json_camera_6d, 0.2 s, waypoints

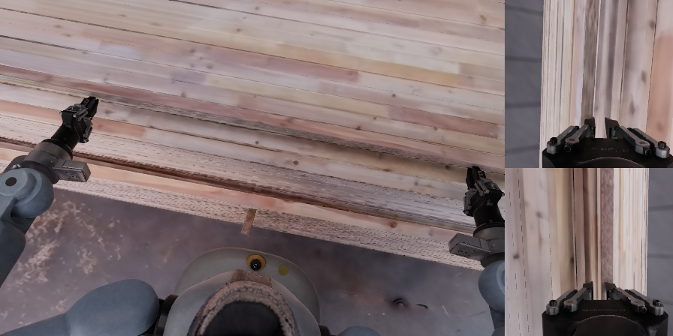R 516 1 839, 17 -73 66, 10 -65 -75, 16. L -388 -170 881, 17 -74 65, -7 65 76, 16. Camera 1628, 0 -25 -97
{"right": {"position": [0.516, 0.001, 0.839], "rotation": [-0.980, -0.195, 0.042, 0.097, -0.650, -0.754], "gripper": 0.016}, "left": {"position": [-0.388, -0.170, 0.881], "rotation": [0.983, 0.175, -0.060, -0.069, 0.646, 0.761], "gripper": 0.016}}

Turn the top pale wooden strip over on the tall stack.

{"right": {"position": [0.514, 0.007, 0.812], "rotation": [-0.982, -0.184, 0.049, 0.104, -0.731, -0.674], "gripper": 0.000}, "left": {"position": [-0.390, -0.161, 0.855], "rotation": [0.983, 0.177, -0.050, -0.097, 0.731, 0.676], "gripper": 0.000}}
